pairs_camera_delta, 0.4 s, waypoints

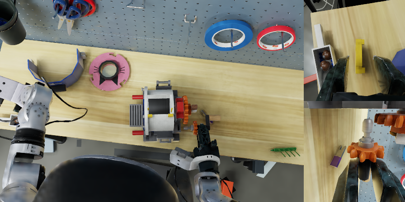R 134 76 734, -3 -79 61, -2 -61 -79, 15. L -361 -11 757, -60 -2 80, 31 -93 21, 32. Camera 811, 0 -23 -97

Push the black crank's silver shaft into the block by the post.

R: position x=-4 y=-1 z=-2 rotation rx=+0.5 ry=-0.8 rz=-0.1 grip=-15 | L: position x=+0 y=+0 z=+0 grip=-1
